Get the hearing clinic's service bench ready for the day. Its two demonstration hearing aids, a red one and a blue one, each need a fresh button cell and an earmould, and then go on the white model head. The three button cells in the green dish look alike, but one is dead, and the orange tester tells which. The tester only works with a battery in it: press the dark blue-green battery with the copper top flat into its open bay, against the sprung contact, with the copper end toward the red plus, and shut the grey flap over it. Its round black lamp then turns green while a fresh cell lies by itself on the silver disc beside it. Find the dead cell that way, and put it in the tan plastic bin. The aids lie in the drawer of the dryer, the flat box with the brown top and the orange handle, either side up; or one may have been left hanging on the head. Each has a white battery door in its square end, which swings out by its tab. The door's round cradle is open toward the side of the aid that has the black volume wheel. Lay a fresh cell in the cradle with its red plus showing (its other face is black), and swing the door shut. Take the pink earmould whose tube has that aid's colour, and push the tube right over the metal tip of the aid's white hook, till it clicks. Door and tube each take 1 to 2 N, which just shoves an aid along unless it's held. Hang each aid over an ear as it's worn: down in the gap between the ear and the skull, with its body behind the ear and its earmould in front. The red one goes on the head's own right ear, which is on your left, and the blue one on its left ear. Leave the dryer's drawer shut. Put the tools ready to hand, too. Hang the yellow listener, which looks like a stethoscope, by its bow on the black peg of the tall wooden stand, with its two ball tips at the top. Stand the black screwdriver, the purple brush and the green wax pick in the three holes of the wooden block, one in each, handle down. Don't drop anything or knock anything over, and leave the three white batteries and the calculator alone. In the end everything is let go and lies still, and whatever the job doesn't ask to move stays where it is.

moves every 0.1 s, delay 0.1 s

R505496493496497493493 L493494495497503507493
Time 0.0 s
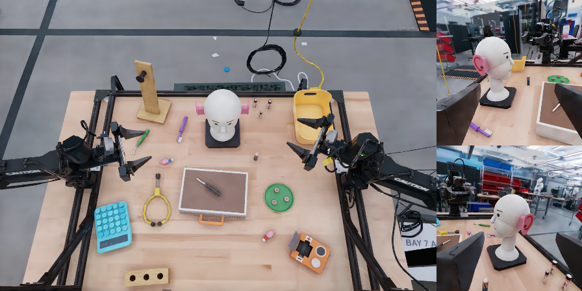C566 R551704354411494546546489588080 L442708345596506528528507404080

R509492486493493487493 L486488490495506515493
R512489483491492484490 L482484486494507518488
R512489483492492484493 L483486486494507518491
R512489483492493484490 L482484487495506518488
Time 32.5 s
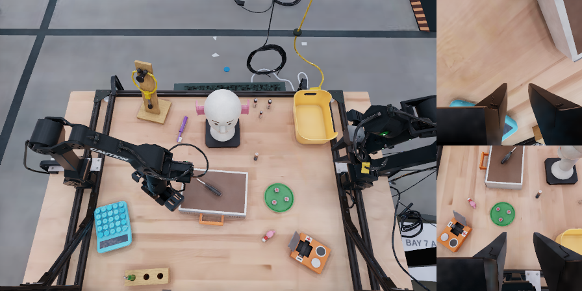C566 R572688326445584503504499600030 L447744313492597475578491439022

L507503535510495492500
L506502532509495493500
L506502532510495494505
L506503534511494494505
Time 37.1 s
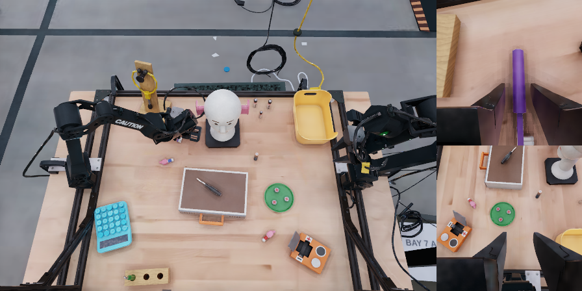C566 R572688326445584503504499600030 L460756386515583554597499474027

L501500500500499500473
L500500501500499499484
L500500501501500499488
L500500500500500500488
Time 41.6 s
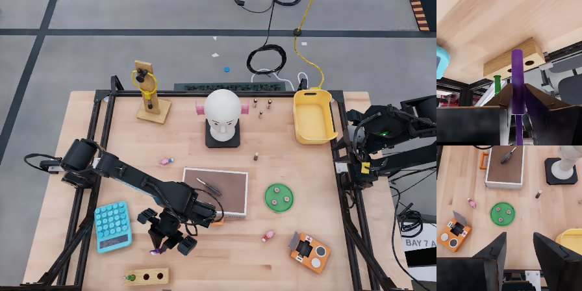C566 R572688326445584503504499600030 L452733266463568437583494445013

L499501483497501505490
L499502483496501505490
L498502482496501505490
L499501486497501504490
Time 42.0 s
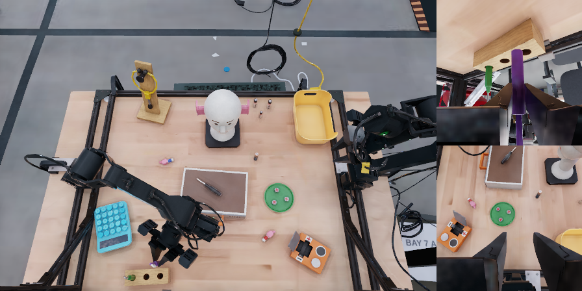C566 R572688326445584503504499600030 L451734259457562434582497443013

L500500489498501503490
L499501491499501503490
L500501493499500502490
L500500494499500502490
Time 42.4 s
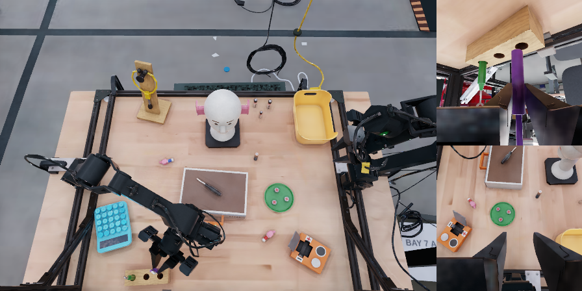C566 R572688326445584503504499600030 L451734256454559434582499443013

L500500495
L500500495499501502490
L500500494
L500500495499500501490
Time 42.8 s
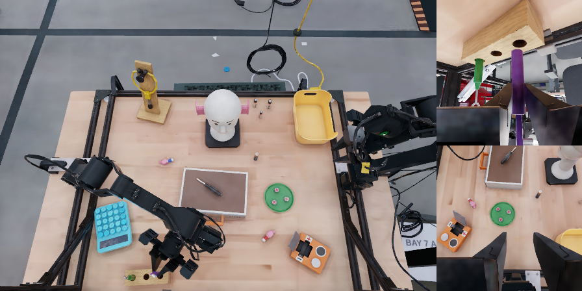C566 R572688326445584503504499600030 L450735254452557433582501442013

L500500498
hold
hold
hold
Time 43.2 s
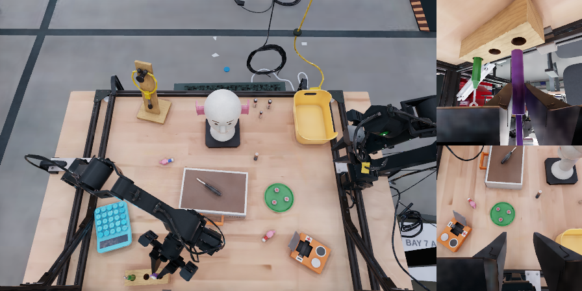C566 R572688326445584503504499600030 L450735253453557433582500443013

hold
L501502500499501500490
L501504500
L501505500
L501505500
L501505499500501500490
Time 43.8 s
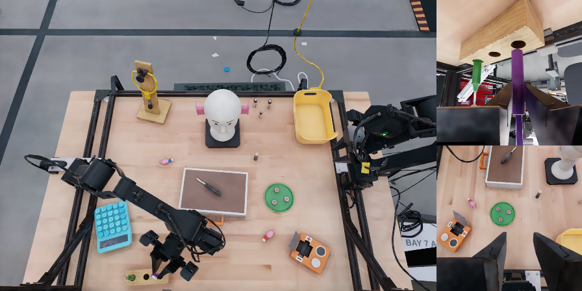C566 R572688326445584503504499600030 L451736253452556433581500442013

L500504499
L500504500
L500505500
L500504500
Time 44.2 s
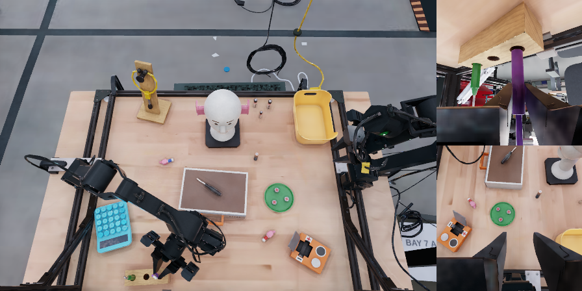C566 R572688326445584503504499600030 L451738253451556433581501441013

L500505500
L500505500
L500506500
L500505500
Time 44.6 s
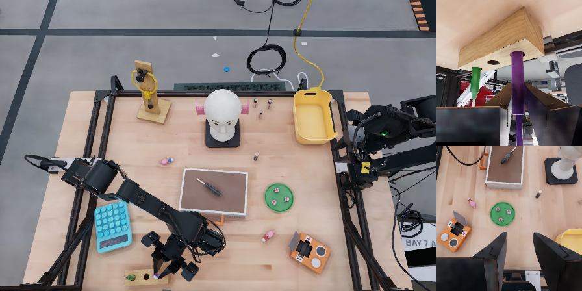C566 R572688326445584503504499600030 L451740253451556433581500441013

L500505500
L500505500
L500505500
L500506500
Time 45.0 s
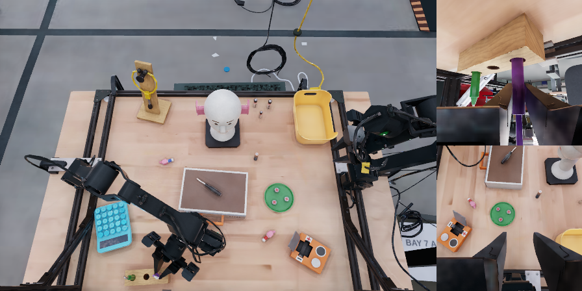C566 R572688326445584503504499600030 L451741253451556433581500441013

L500506500
L500506500
L500505500
L500506501
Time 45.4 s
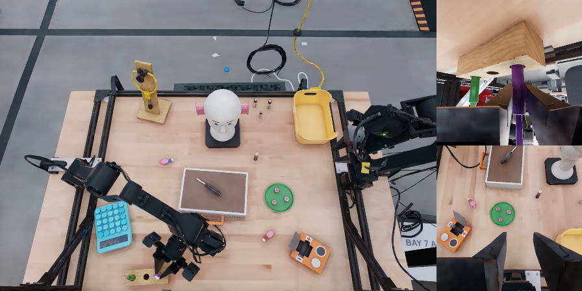C566 R572688326445584503504499600030 L451743253451556433581500441013

L500504500
L499502500
hold
hold
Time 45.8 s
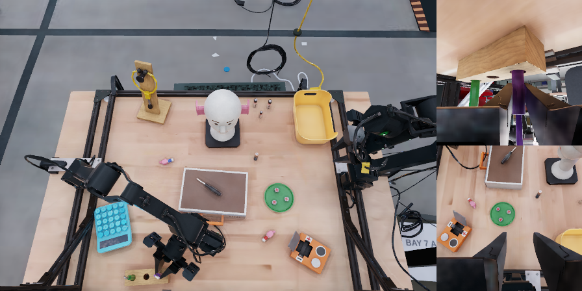C566 R572688326445584503504499600030 L451744253451556433581500441013

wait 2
L500500500499500500514
L501500500499500500511
L500500500500500501509
hold
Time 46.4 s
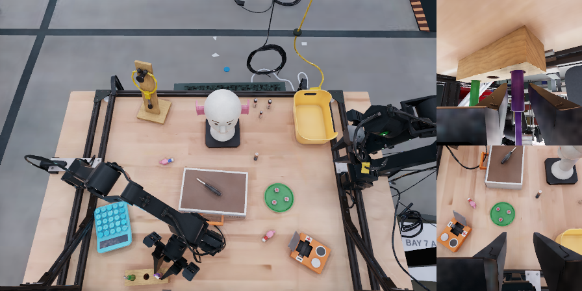C566 R572688326445584503504499600030 L451744253451556433581500441022

hold
hold
L507492510
L514484520
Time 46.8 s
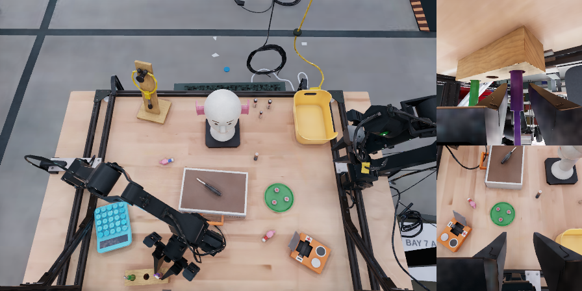C566 R572688326445584503504499600030 L452744254451556433581500441022

L518483527502497499500
L515488527505494500500
L514495529508489500500
L514498529509485499500
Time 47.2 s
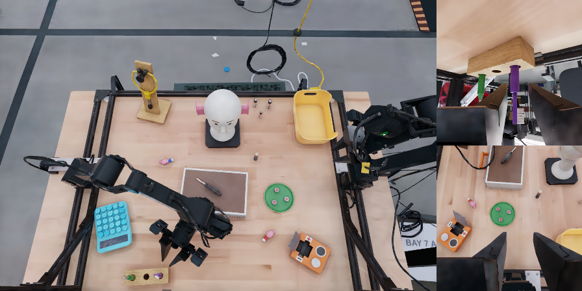C566 R572688326445584503504499600030 L458738265456560433585503447022

L512500530510483500500
L513501529510483500500
L512501528509483501500
L512500527508483500500
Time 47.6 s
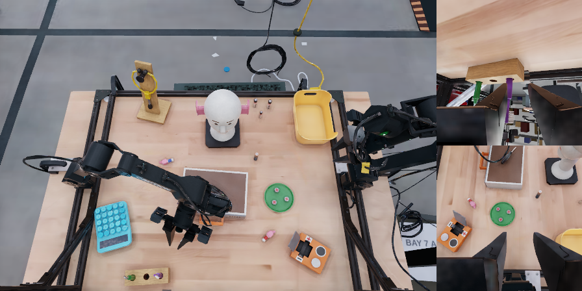C566 R572688326445584503504499600030 L463738276472569433595509469022

L512500527507482500500
L512500528507482500500
L512500526506482500500
L511500526506482500500
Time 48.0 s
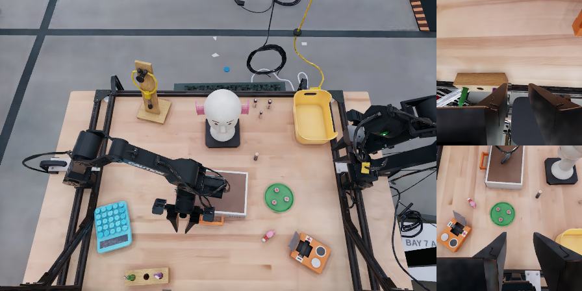C566 R572688326445584503504499600030 L468738287489576436599510494022

L510500526505482499500
L511500526505481499500
L511500526505481499505
L511500525504481500505
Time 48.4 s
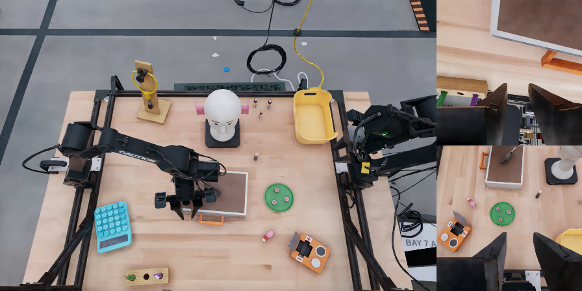C566 R572688326445584503504499600030 L472738297506581441598508521024

L511500525503481500500
L510500524502481499500
L510500524502481499500
L510499524502481499500
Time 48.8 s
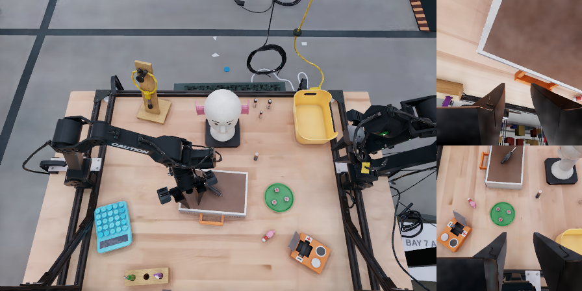C566 R572688326445584503504499600030 L476738306521583448589505545027

L510499525502481499500
L509499524501481498500
L506500515500488498500
L505500513500490499500
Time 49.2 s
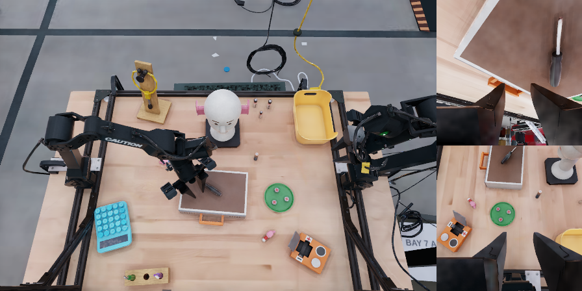C566 R572688326445584503504499600030 L480738315535583457575503566027

L506500514500489499500
L506499515500488499500
L503500508500493499500
L502500506500495499500
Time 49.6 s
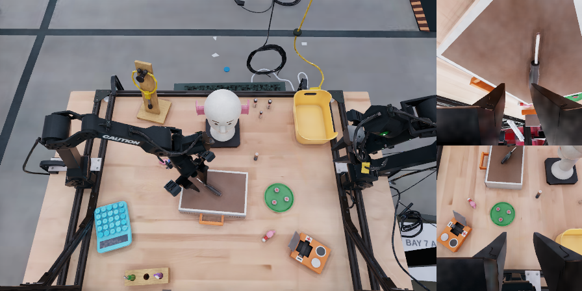C566 R572688326445584503504499600030 L482738319541583462566501575027

L502500507500495499500
L503499507500494499500
L502500506500495500500
L502500505500496500500
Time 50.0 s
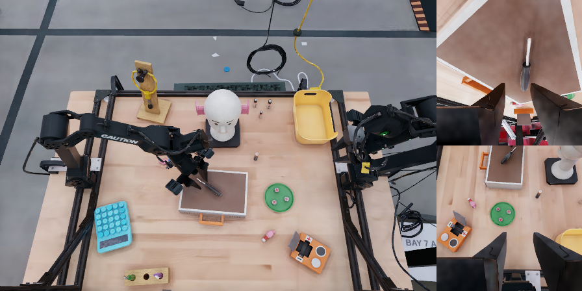C566 R572688326445584503504499600030 L483738322545582465561500579027

L502500505499496500500
L502500505500496499500
L501500505500496499500
L501500503
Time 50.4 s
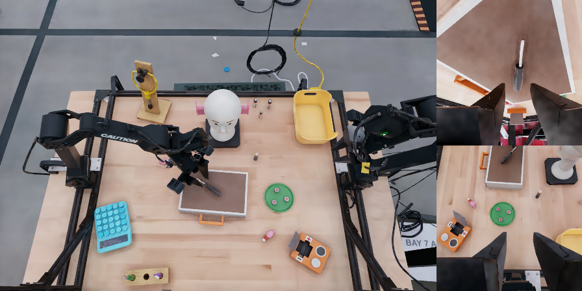C566 R572688326445584503504499600030 L484738324548582467557499582027

hold
hold
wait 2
L505505496
L510510494499499500500
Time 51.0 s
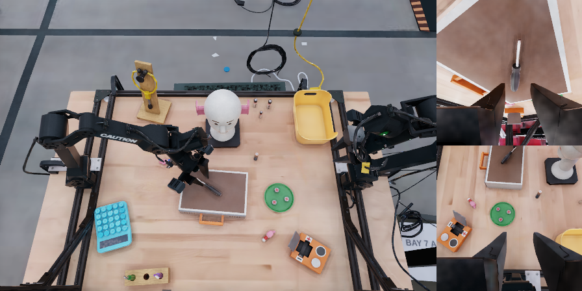C566 R572688326445584503504499600030 L484739324548582468557500582027

L510510494
L508508496
L506507497
L505506497
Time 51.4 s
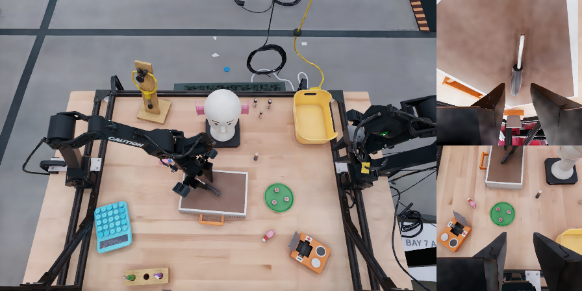C566 R572688326445584503504499600030 L488742321548581467556500583027

L504504498
L503504498
L504503498
L503504498
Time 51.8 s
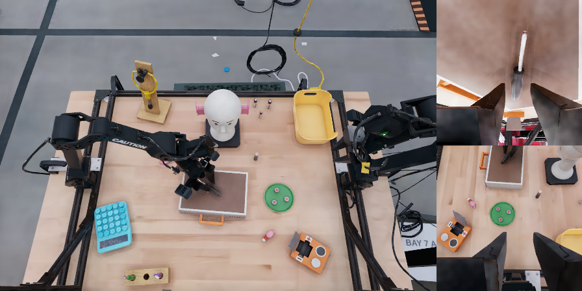C566 R572688326445584503504499600030 L489744321548581467556500583027

L503504498
L502503499
L501501499500499500473
L500500500500499500473
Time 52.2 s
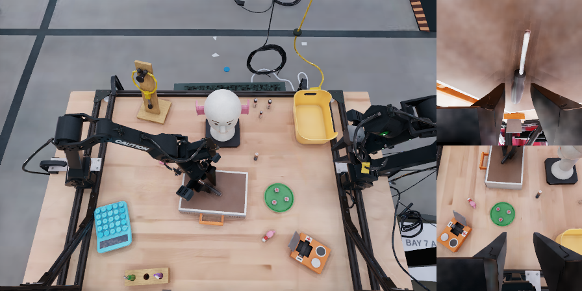C566 R572688326445584503504499600030 L490745320548581467556500583016

L500500500500500500484
L500500500500500500488
L500500500500500500488
L500500501500500500488
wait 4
R493512504502504502500 L499491499
R485524507504508504500 L498481499
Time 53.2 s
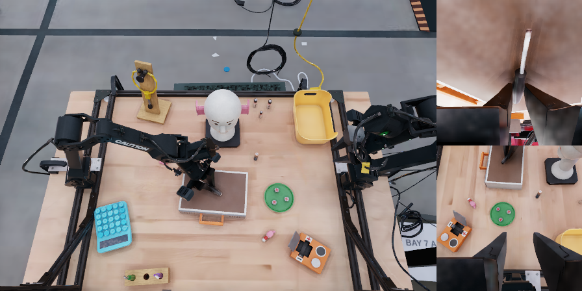C566 R572689327445583504505498600030 L490745320548581468555500583013

R483528508504510503500 L497479498
R484528508504510504500 L489485493501504498490
R483529509504510505500 L480489487502508496490
R483529509504510506500 L477491485502509496490
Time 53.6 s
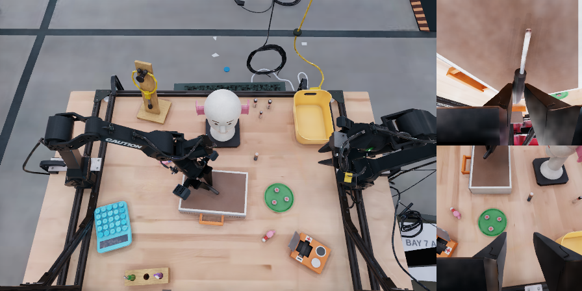C566 R565701330442579517519493598030 L486738318549581466559498580013

R483529509504510506500 L476492482502510495490
R482531509504511506500 L474494480502511494490
R484527508503510506500 L476496482502510495490
R484527508503509506500 L477496481502510495490
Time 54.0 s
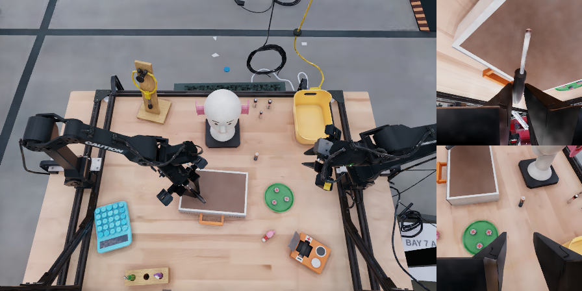C566 R557713334439574530533490594030 L476735310549578461570491571013

R483529508503510507500 L475496479502511495490
R485526508502509506500 L478496481501510495490
R485526508502509507500 L479496480501511494490
R484529509503510508500 L477497476501512494490
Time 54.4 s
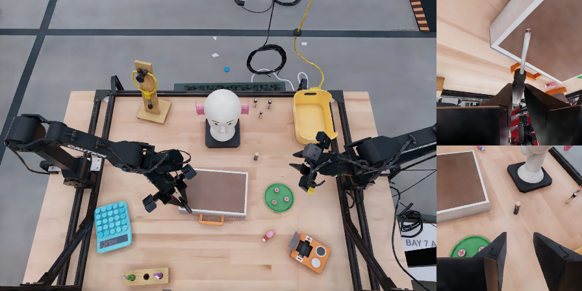C566 R551724337438568539545490589030 L467733303549575456578485561013

R486526507503509507500 L479497478501511495490
R486526507502509507500 L481498479501510495490
R484528508502509508500 L481498477501510494490
R485527508501508508500 L482498477501510494490
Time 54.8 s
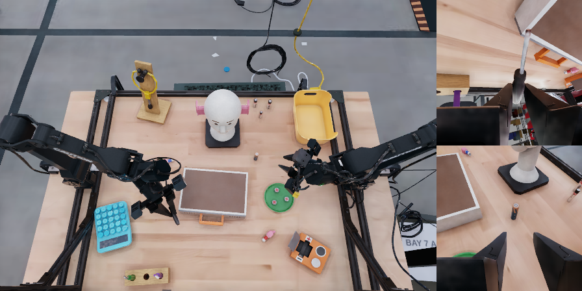C566 R545735340437559550557492582030 L459732294547572449585478547013

R484526508501508509500 L491499488509519487490
R484529508501509510500 L498500497518529479490
R487524507501508509500 L500500501518526480490
R494511504501504504500 L500500500520529477490
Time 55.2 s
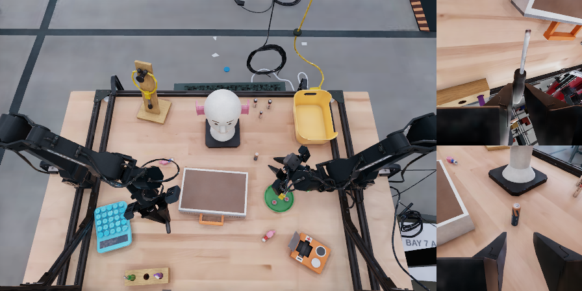C566 R539744343436550558567500574030 L457732291546571447587453513013

R498502501 L500500500524536473490
L500500500529542469490
L500499499528541469490
L500500500528541469490
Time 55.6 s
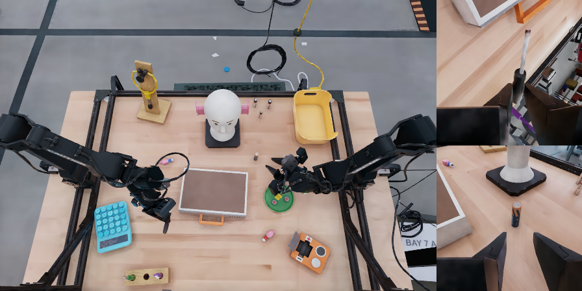C566 R539745344436550559567498574030 L457732291545571446554430452013

L500500500528541469490
L500500500529541468490
L500500500528541469490
L500500500528541469490
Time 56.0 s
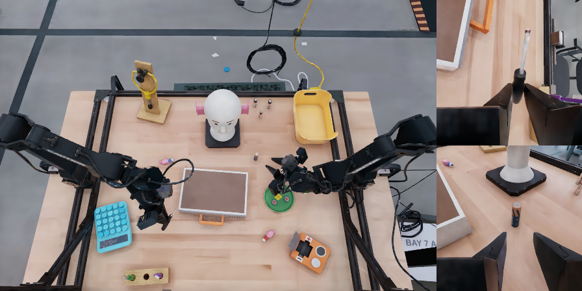C566 R539745344436550559567498574030 L457732291545572447485448416013

L500499500528541469490
L491500487517530478490
L484500475506519487490
L486500478500509496490
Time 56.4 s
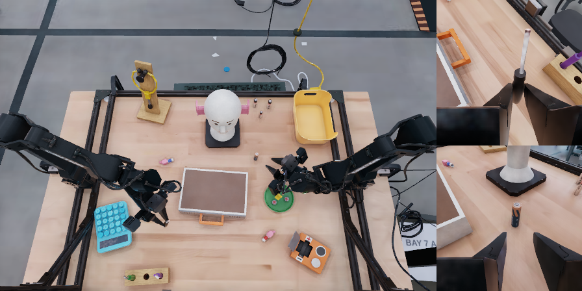C566 R539745344436550559567498574030 L454731286544571444437480425013

L486500477500510495490
L485500472500511493490
L488501478500509495490
L491501478500508495490
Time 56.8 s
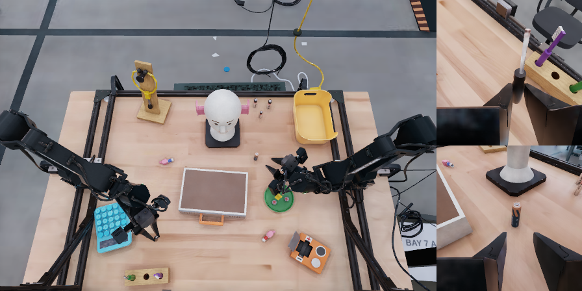C566 R539745344436550559567498574030 L449732276541568439426485434013

L489502472500510493490
L489502475499509494490
L491502476499509495490
L491503475499510495490
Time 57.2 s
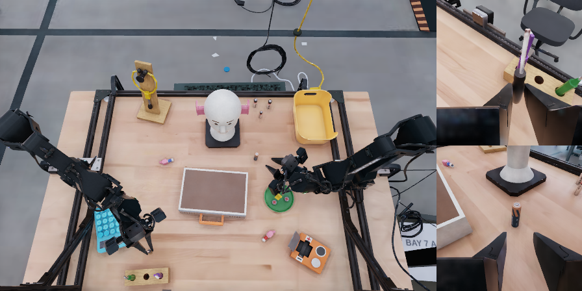C566 R539745344436550559567498574030 L445733267538564434418490443013

L491502475499509495490
L495502480499506495490
L497503484500505496490
L498502487500505497490
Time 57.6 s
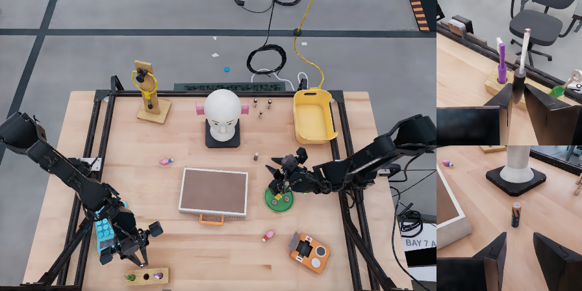C566 R539745344436550559567498574030 L443734258535561429412495453013

L498502490500504498490
L498502491499503499490
L499501493499502499490
L499501494500502499490
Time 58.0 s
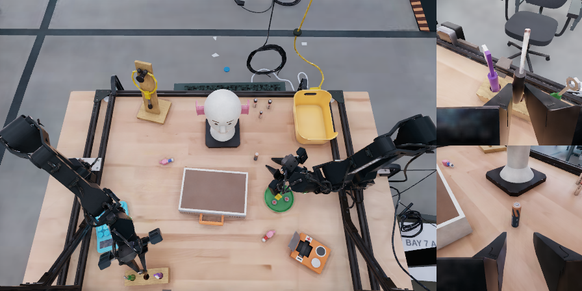C566 R539745344436550559567498574030 L442734255533560427410497457013

L499500494
L499500495500502498490
L499501495
L499501495500502499490
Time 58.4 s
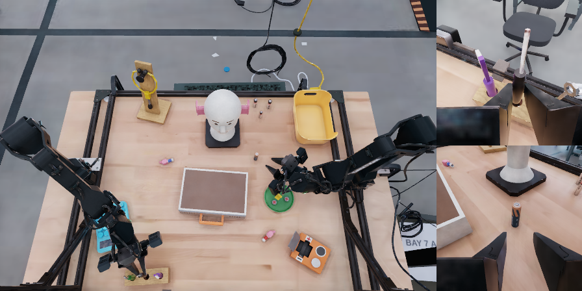C566 R539745344436550559567498574030 L441734252532559426409499459013

L499501498
hold
hold
hold
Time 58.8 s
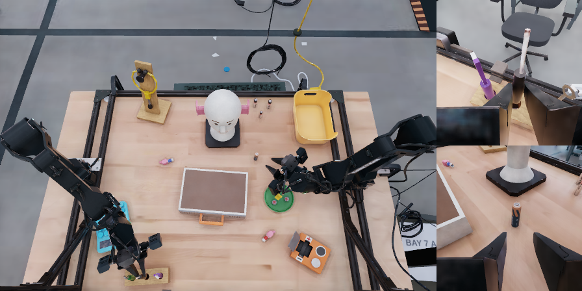C566 R539745344436550559567498574030 L441735252532559426408499460013

hold
L500502500
L500504501
L500505502501499500490
L500504502
L500504501
L499504501501500500490
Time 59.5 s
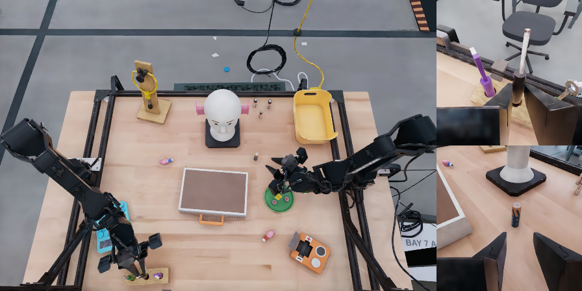C566 R539745344436550559567498574030 L441736252532560427409499459013

L500505501
L500505501
L499505500501500500490
L500505501
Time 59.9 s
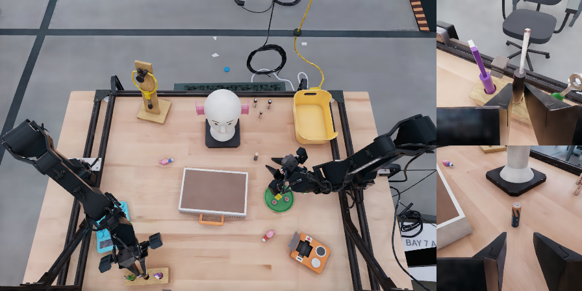C566 R539745344436550559567498574030 L441738253532561427409500459013

L500505500
L500505500
L500504500
L500505501
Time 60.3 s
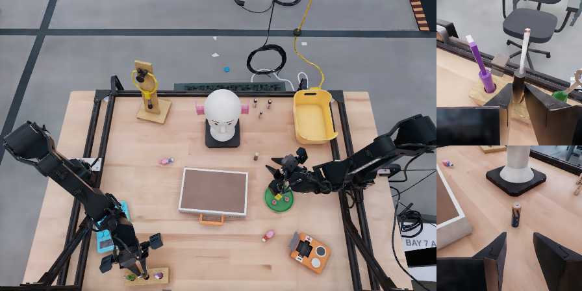C566 R539745344436550559567498574030 L441739253533560427409500459013

L499506500
L499507501
L500506501
L500506501
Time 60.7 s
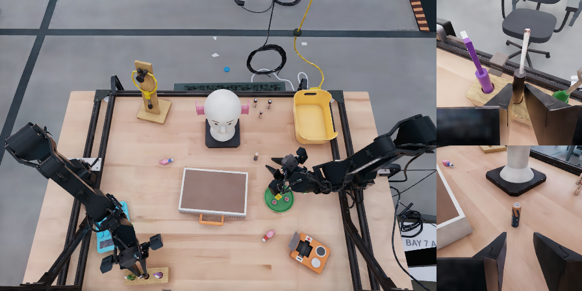C566 R539745344436550559567498574030 L441741253532561427409500460013

L500506501
L500506500
L500505500
L500505500
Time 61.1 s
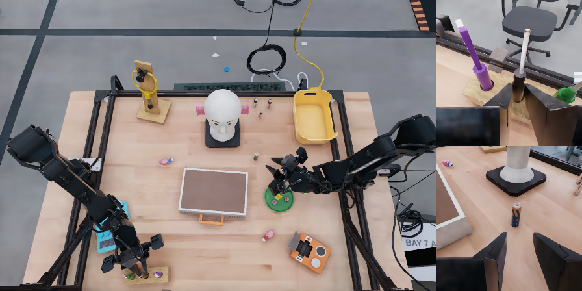C566 R539745344436550559567498574030 L441743253532561427409500460013

L499505500
L500505500
L500506501
L500504500
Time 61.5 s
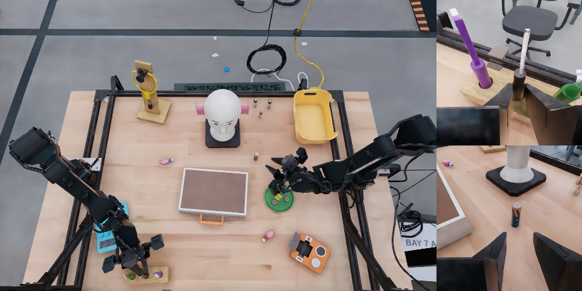C566 R539745344436550559567498574030 L441745253532561427409500459013

hold
hold
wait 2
R489506508500500501500 L500500501500499499514
R478511516 L500500500500500499511
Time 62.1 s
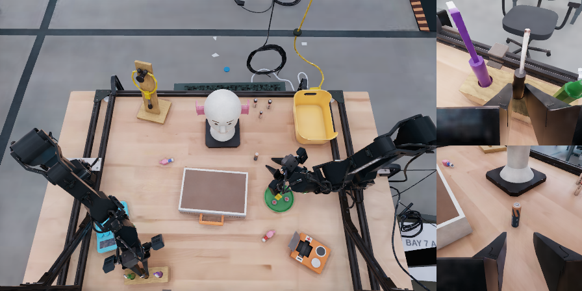C566 R538746345437550560568498573030 L441745253532561428409500459013

R474512519500500502500 L500500500500500500509
R477514517
R488510511
R494504505
